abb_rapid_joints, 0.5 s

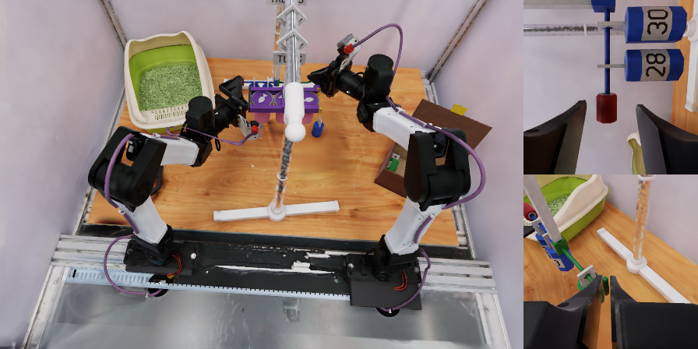R joints 12 104 68 32 -41 -1, 484 -87 240, 60 80 -6, 80 -60 -4, 6. L joints -21 96 39 54 16 92, 443 121 214, 80 -60 -4, -2 4 -100, 53. Camera -193 27 921, 46 2 -89, 6 -100 1
T_ROB_R: MoveAbsJ [11.9,104.3,68.3,31.8,-41.1,-1.2], vmax, fine, tool0;
T_ROB_R: g_MoveTo 5.6;
T_ROB_L: MoveAbsJ [-20.8,95.9,39.4,54.1,16.2,91.9], vmax, fine, tool0;
T_ROB_L: g_MoveTo 53.4;

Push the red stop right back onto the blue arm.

T_ROB_R: MoveAbsJ [9.5,102.8,71.0,23.9,-43.5,-7.1], vmax, fine, tool0;
T_ROB_R: g_MoveTo 0.0;
T_ROB_L: MoveAbsJ [-19.2,77.6,25.4,41.5,3.6,74.8], vmax, fine, tool0;
T_ROB_L: g_MoveTo 58.6;
